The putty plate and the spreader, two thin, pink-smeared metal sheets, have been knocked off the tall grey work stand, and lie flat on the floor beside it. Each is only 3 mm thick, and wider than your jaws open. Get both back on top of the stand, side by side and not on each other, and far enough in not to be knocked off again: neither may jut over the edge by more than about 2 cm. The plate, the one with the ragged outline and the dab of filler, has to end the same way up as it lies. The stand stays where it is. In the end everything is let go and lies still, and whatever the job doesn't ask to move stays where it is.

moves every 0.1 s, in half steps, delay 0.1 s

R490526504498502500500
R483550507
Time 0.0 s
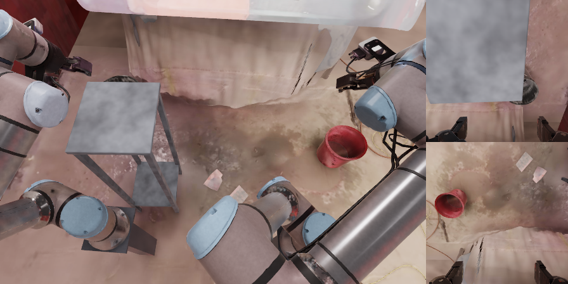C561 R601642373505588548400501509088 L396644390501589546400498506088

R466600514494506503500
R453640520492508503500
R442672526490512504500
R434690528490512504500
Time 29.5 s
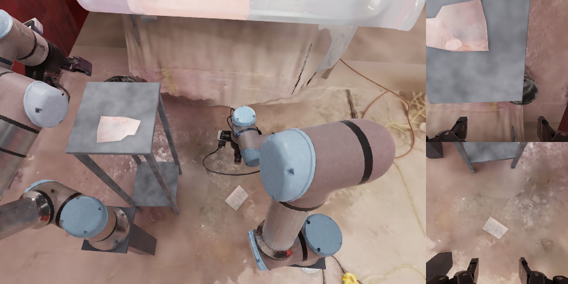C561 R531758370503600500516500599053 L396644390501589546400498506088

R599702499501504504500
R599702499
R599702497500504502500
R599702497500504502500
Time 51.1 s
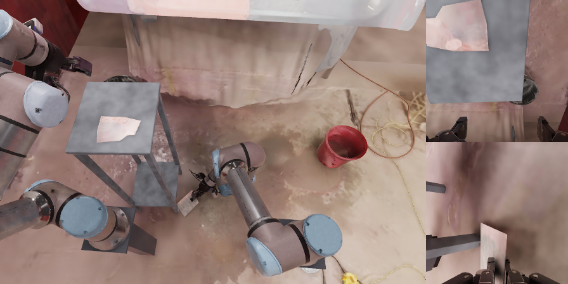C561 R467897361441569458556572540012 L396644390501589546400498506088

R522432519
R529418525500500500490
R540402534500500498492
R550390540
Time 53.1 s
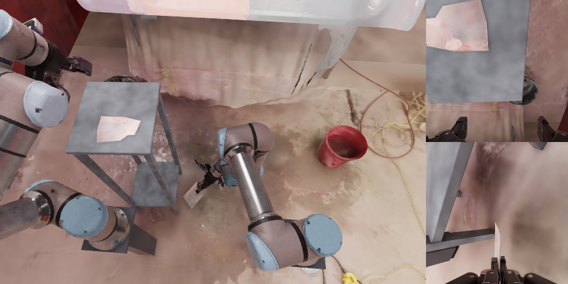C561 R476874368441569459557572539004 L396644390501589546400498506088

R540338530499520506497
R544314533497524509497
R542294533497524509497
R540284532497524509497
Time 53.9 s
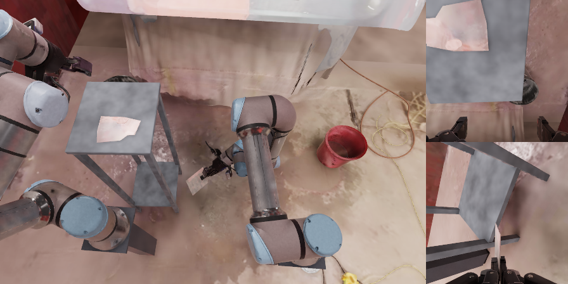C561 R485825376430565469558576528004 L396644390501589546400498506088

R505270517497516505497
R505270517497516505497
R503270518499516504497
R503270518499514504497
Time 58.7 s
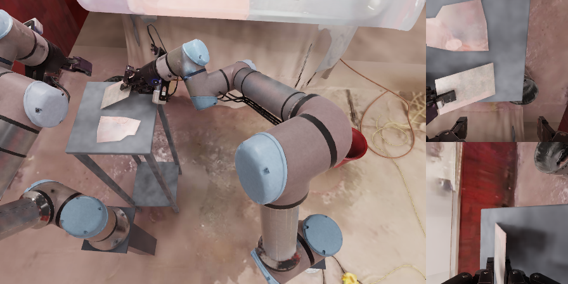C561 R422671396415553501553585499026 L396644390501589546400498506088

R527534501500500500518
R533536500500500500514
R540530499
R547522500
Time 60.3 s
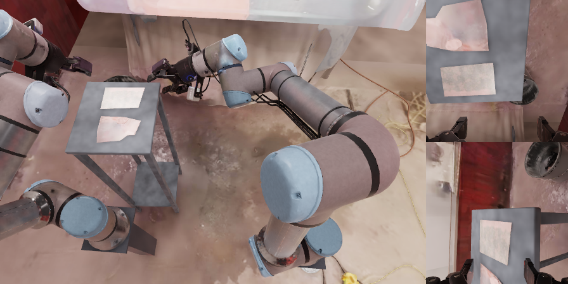C561 R453661396415553501553585499077 L396644390501589546400498506088

R548424498500500502512
R530450499500500502509
R518470499
R510484498
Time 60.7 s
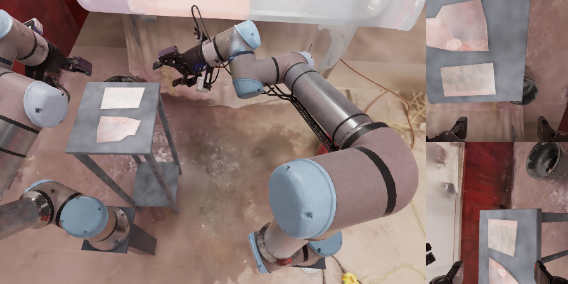C561 R457654396415553501553585500087 L396644390501589546400498506088

R506490499
R504494499
R504496499
hold
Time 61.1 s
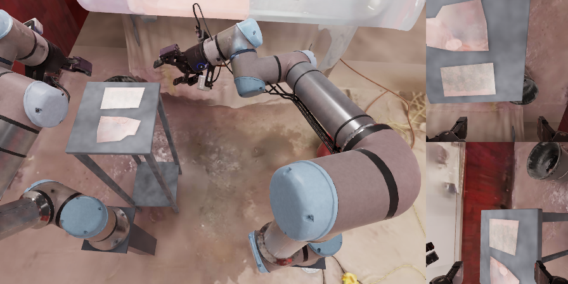C561 R458653396415553501553585500087 L396644390501589546400498506088

hold
hold
hold
hold
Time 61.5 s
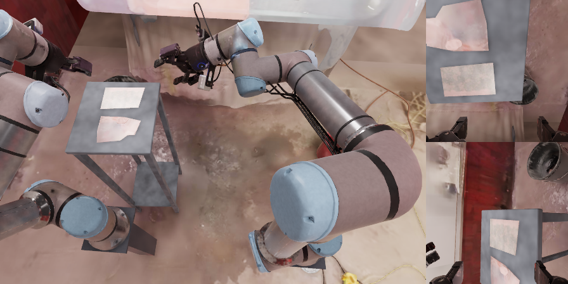C561 R458653396415553501553585500087 L396644390501589546400498506088

hold
hold
hold
hold
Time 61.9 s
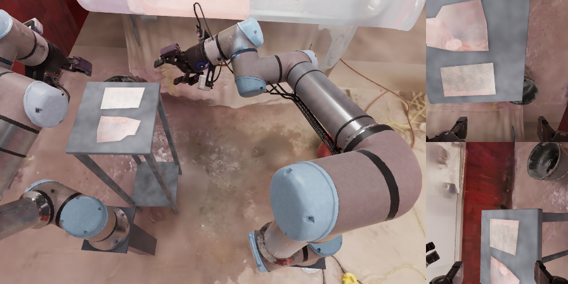C561 R458653396415553501553585500087 L396644390501589546400498506088

hold
hold
hold
hold
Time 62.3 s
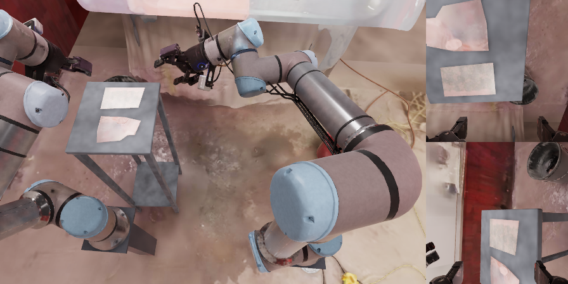C561 R458653396415553501553585500087 L396644390501589546400498506088

hold
hold
hold
hold
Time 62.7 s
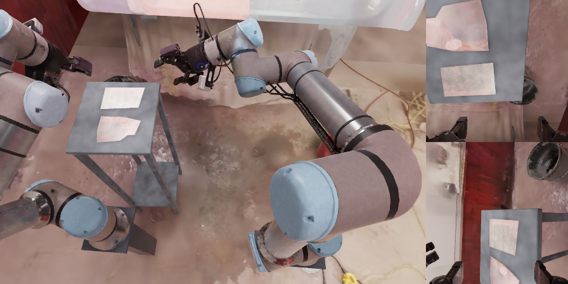C561 R458653396415553501553585500087 L396644390501589546400498506088

done
